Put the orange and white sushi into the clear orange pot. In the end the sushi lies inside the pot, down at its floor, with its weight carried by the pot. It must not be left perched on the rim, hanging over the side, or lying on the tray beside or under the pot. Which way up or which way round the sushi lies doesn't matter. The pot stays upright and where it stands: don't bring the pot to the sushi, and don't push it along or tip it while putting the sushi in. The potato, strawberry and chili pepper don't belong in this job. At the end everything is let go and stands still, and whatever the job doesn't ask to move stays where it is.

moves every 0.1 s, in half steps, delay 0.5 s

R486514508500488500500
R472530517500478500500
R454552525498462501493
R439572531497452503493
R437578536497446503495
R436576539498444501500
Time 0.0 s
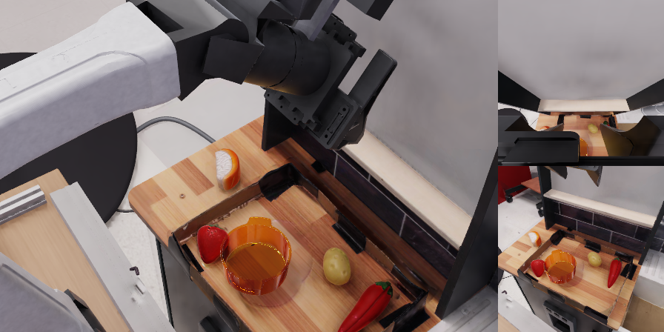C549 R521642390560564547561500421074

R439572540500442500494
R439570540499442498500
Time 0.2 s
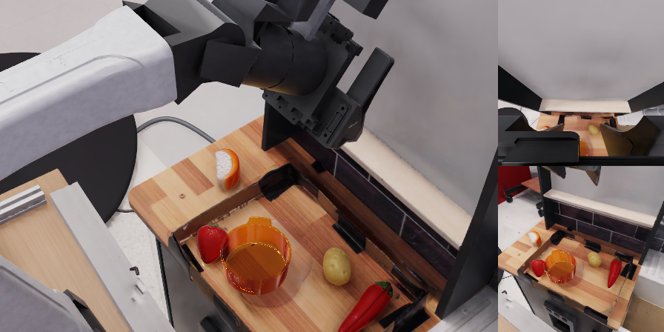C549 R520643391559563550565500424072

R440570537501442497494
R440574537501442497500
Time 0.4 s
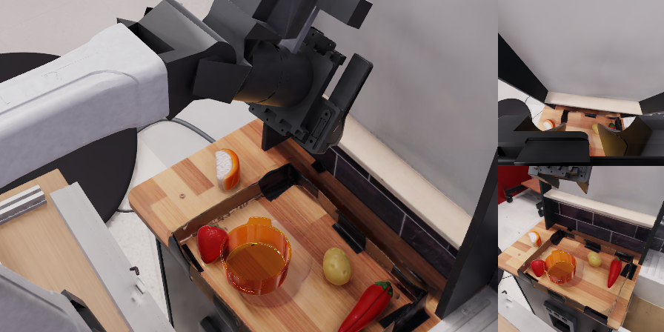C549 R515649393552564556573500431066

R443578534502442499494
R448574531500444500500
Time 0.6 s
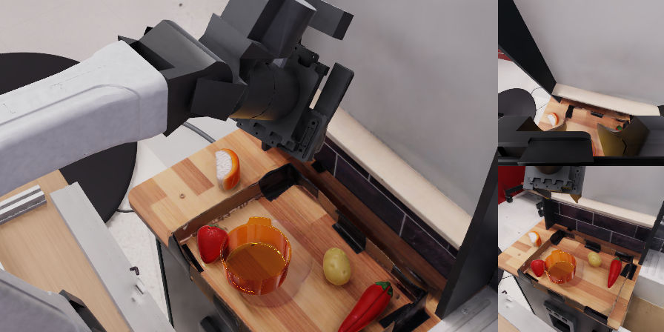C549 R511655395544566561581501441063

R460562524500456500500
R465558520501462502500
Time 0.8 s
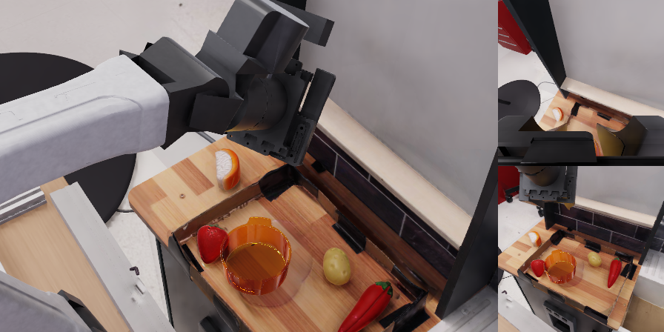C549 R506660398535566566588500453060

R467554514501466502500
R468554512499470503500
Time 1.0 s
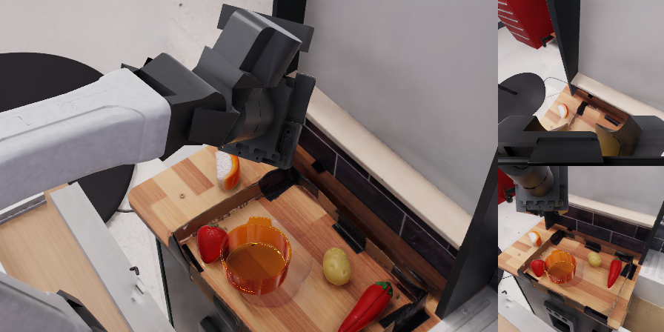C549 R502665400526566571594500465055

R469552509497472503500
R472548506497476503500
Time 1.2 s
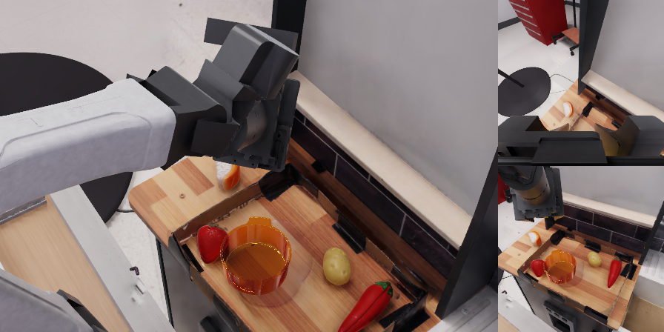C549 R499669402518565574597500477052

R479538503497484503500
R479536498497486503500
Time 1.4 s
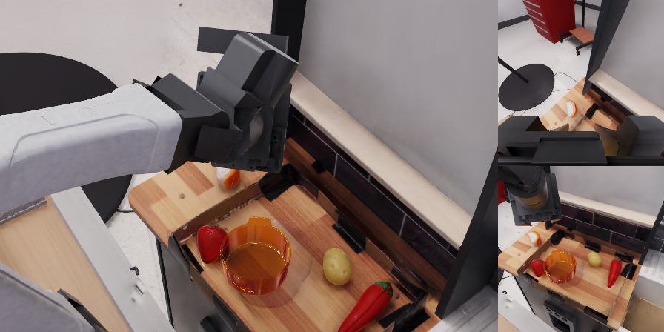C549 R497672404512565575599499485052

R479538498496486506500
R478542499496484506500
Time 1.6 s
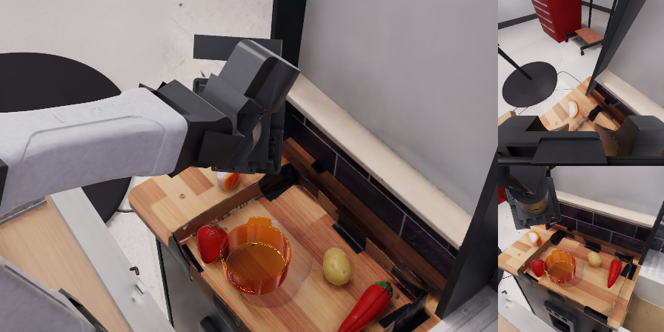C549 R496675405507564576600499491052

R477546497494484507500
R476542495494486507500
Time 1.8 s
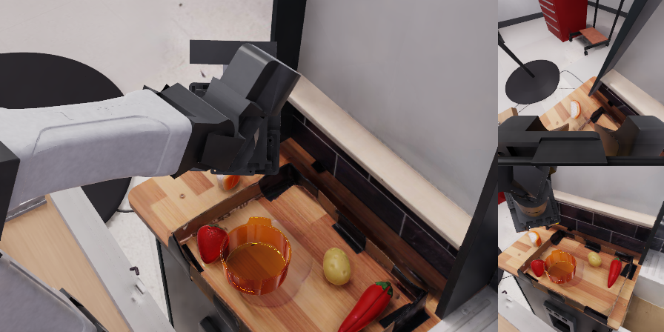C549 R495676406504564577600499496052

R478536494496490506500
R480530494496492506500
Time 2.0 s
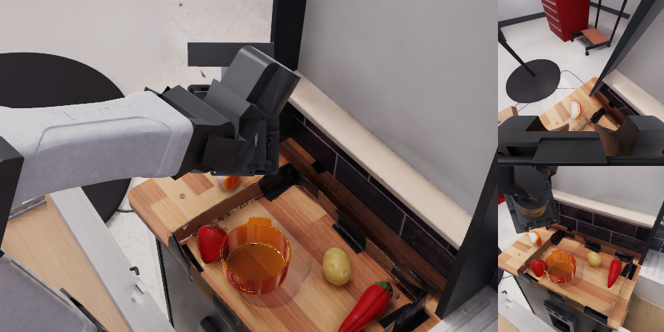C549 R495677406503564577600498498052

R482528493496494506500
R482526495494494507500
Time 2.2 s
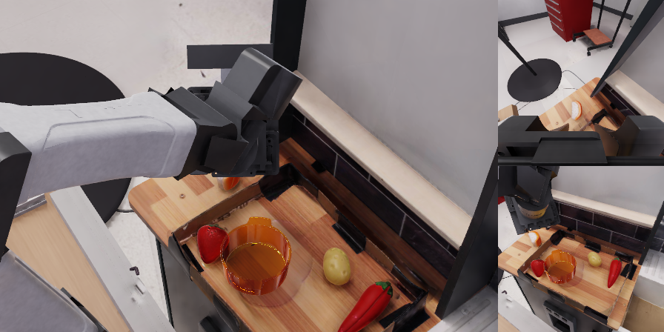C549 R494678406501564577600498501052

R483526492494494507500
R483526492494496507500
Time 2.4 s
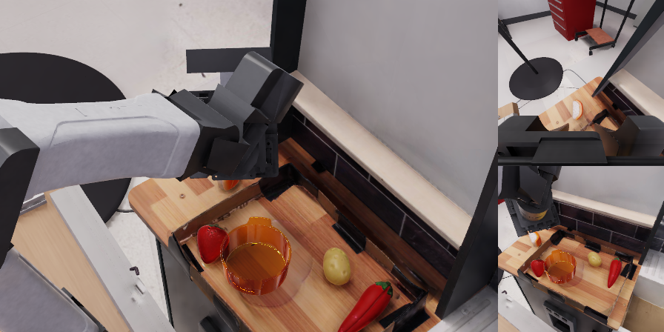C549 R494679407499564577600498503052

R485524491494496507500
R489516494496498506500
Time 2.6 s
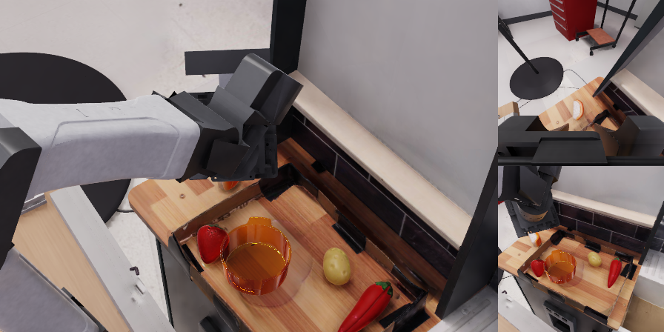C549 R494680407498564577600498504052

R495508498
R497502497
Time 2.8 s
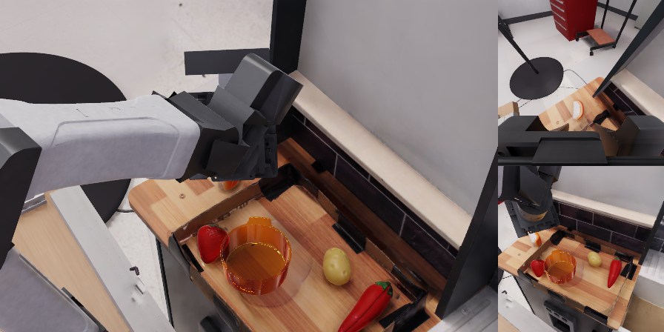C549 R494680407498564577600498505052

R497502497
hold
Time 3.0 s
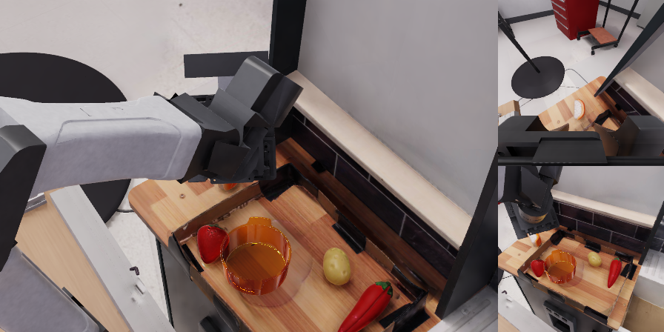C549 R493681406496565576600499506052

hold
hold
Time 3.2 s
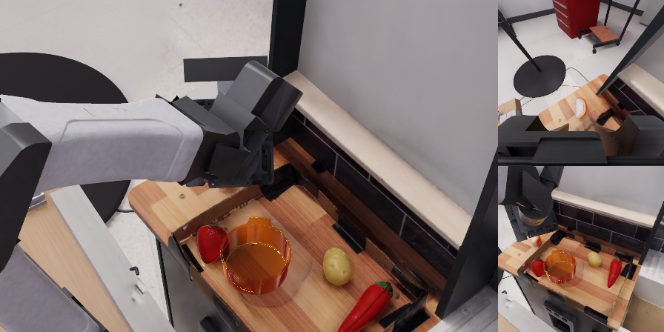C549 R492683406495565576600500506052

hold
R498520516500498500500
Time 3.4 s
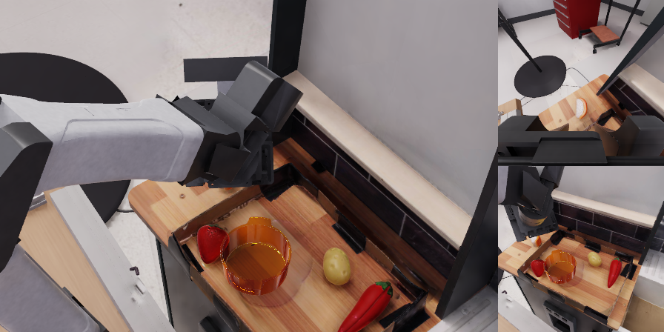C549 R492683406495565576600501506052

R498536529
R500542535
R508532538
R520514539506504493500
R525508542507506490500
R523506538507506490500
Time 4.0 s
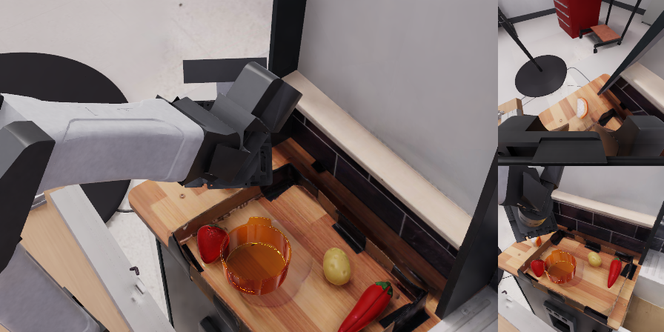C549 R491684407493566575600502508052

R524500535507508490500
R524498531507508490500
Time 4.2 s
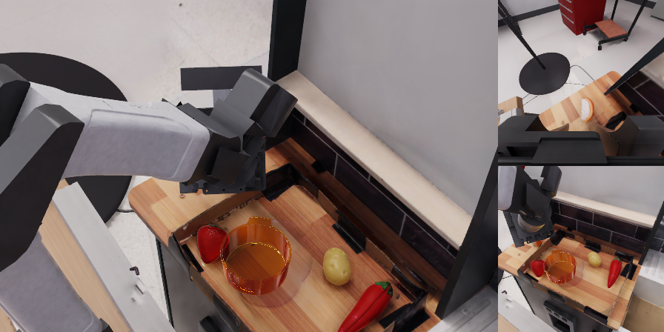C549 R488690408489567573599505510052

R524498529507508490500
R521500528505506491500
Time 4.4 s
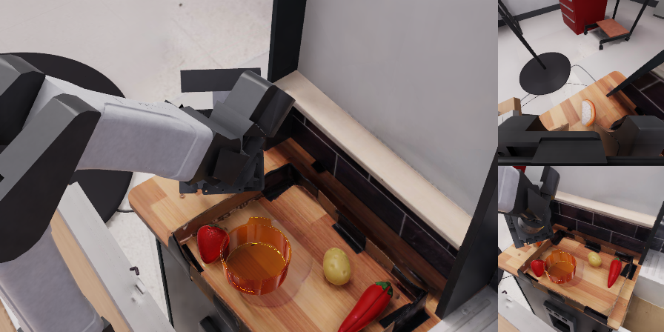C549 R488692410488567573599505511052

R520502526504506494500
R519498522504506494500
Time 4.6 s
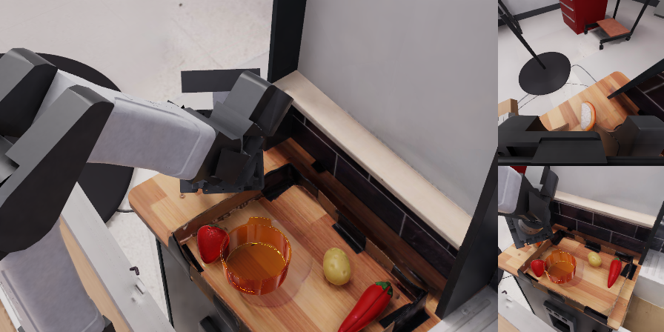C549 R488694412489567573599505511052

R521492519506506493500
R521486519505506491500
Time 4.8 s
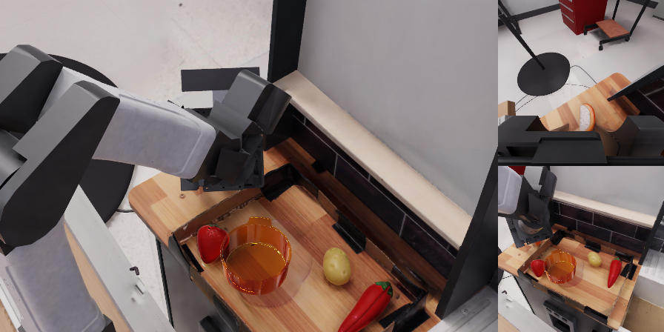C549 R488694413489567574599504511052

R522486516506506493500
R520488515506506493500
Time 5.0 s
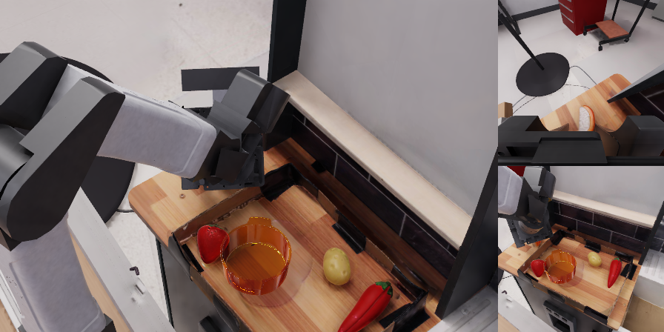C549 R488695415489567574599504511052

R520488515506506493500
R519488513504506494500
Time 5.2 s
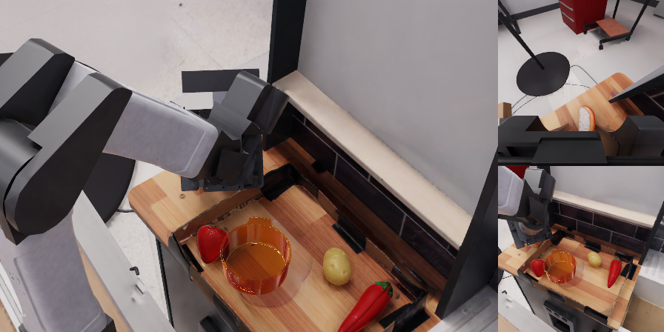C549 R488696415489567573599504511052

R516490511502504495500
R510492509
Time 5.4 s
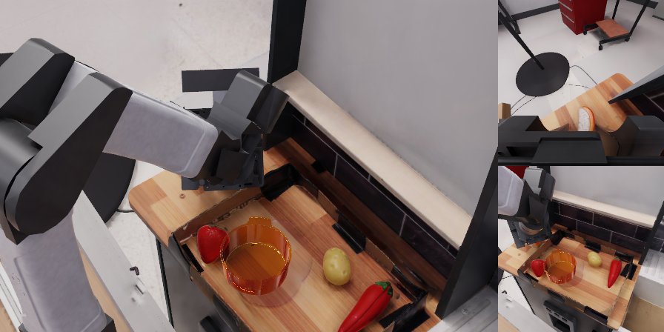C549 R488696415489567574599504511052

R505494507
hold
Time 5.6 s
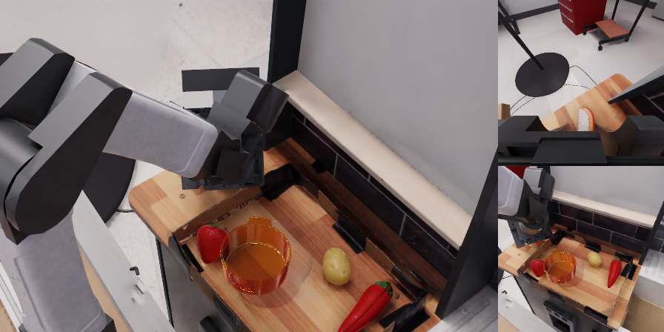C549 R489696416490566574599503510052

hold
hold
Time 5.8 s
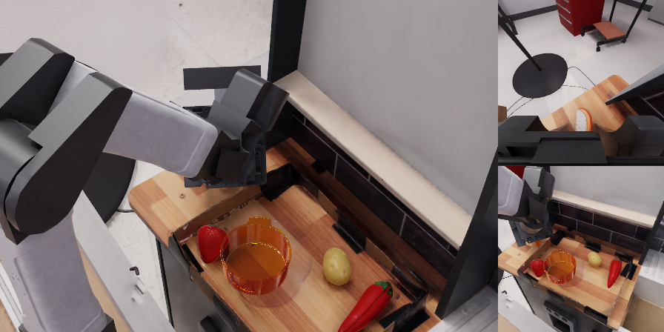C549 R490695416492566575600502509052

hold
R499502498501500502460
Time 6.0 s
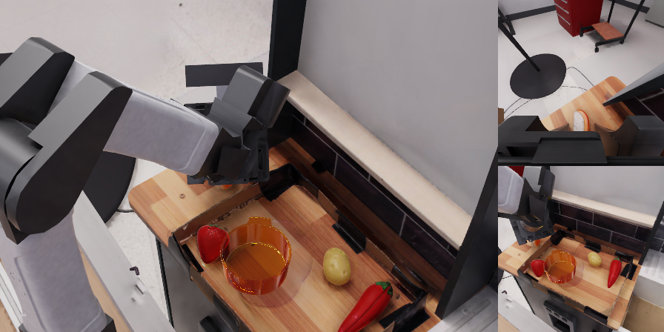C549 R491695417494566575600500508052

R499502498501500502460
R499502498501500502461
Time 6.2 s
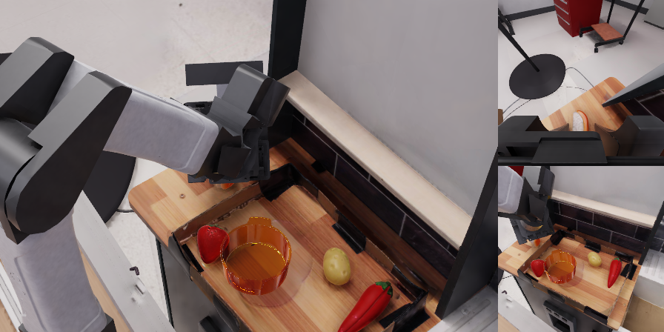C549 R491694417494566575600500508052

R497500499500498500472
R497500499500498500473
R497500499500500500473
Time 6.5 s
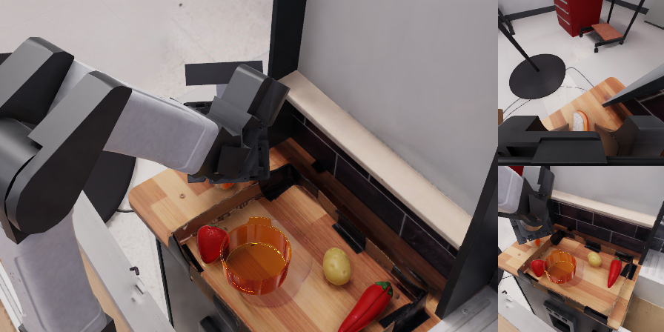C549 R491694417494566575600500508046

R499476498
R499450498
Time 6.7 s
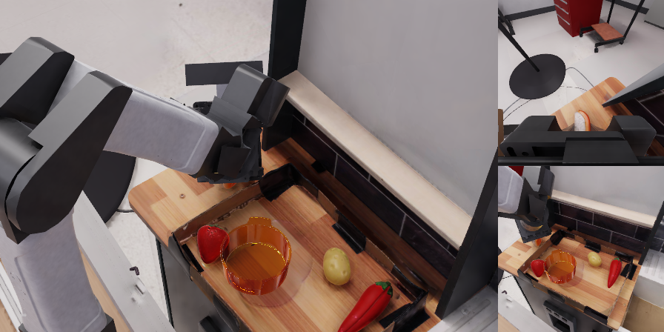C549 R491694417494566575600500508028

R502414484496500502490
R507382471496498500490
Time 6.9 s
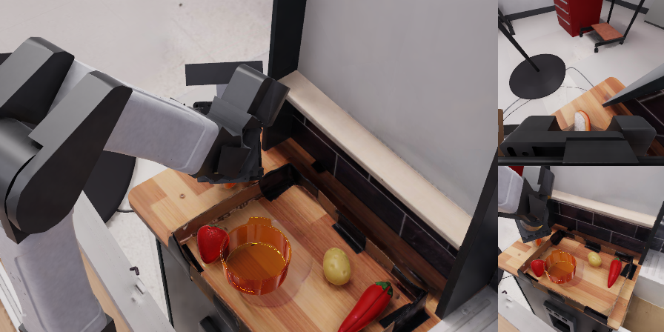C549 R491694417494566575600500508028

R509404441491498500490
R509446411486498502490
R498494396479496507490
R490516393475494509490
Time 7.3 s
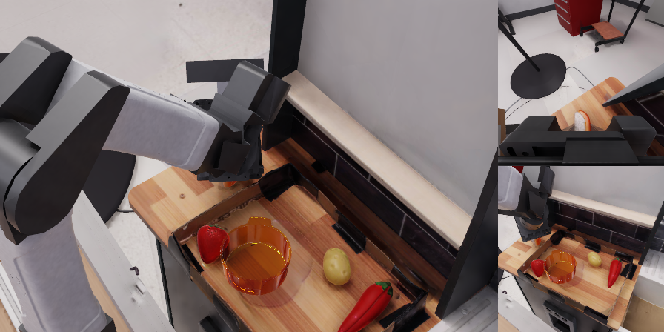C549 R491692417494566575600501508028

R492510397481492506490
R495502404486492502490
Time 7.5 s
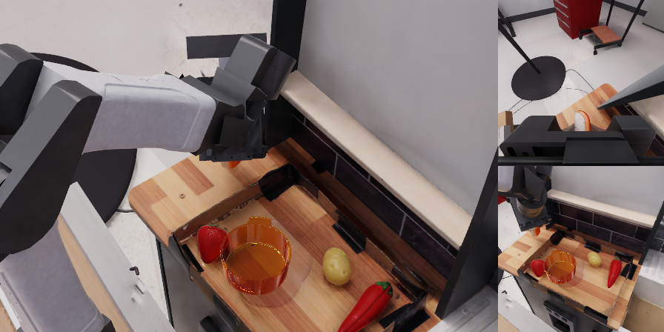C549 R493682418495565576600499507028

R496500412489492500490
R493502424489490500490
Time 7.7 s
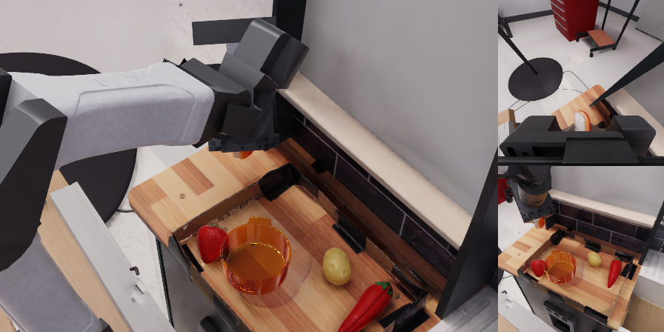C549 R497676412498566575600497505028

R491504434492490501490
R489502446494490501490
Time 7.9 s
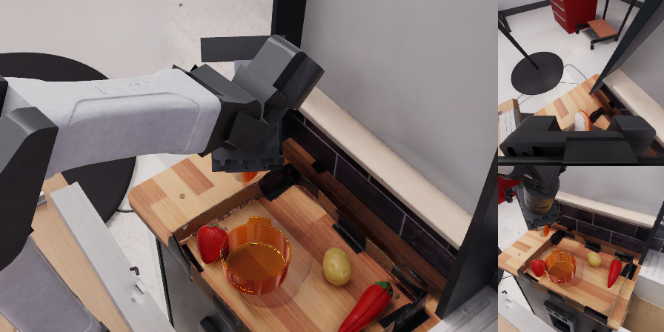C549 R497678404497571571600500505028

R490498457496490500490
R488494473497490499490
